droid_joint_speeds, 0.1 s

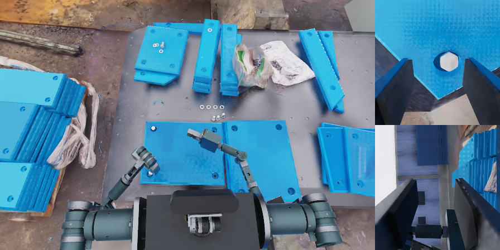R joints -104 91 73 -102 86 47 1, 408 11 285, 45 89 0, -3 2 -100, 30. L joints -83 -88 139 -121 2 119 -10, 272 247 106, -8 3 -100, -62 -78 2, 41. Camera 27 42 1396, 36 -2 -93, -3 -100 1

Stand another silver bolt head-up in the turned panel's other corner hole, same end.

[0.00, 0.00, 0.00, 0.00, 0.00, 0.00, 0.00, 0.62, -0.15, -0.06, -0.07, 0.04, -0.08, 0.10, 0.03, 0.50]
